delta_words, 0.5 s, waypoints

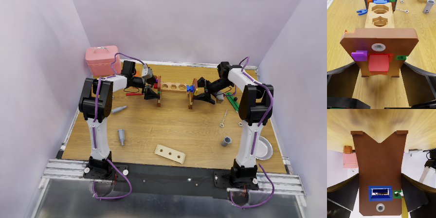R 186 737 587, -69 73 1, -4 -1 -100, 82. L -15 729 595, 98 18 -5, -5 0 -100, 82. Camera 843, 1 84 54, 100 -2 0

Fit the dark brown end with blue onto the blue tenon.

R right 1 down 1 away 1 tipaway 0 close 41 L right 0 close 41
